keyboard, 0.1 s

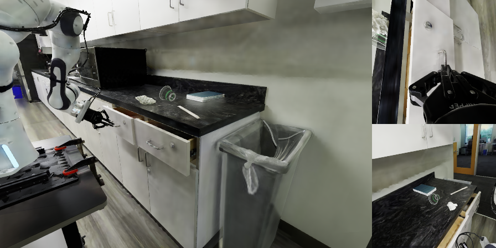R -458 377 1032, 84 51 18, -41 82 -40, 9. Camera 248, 0 34 94, 100 -1 0

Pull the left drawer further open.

> a10 s11 x9
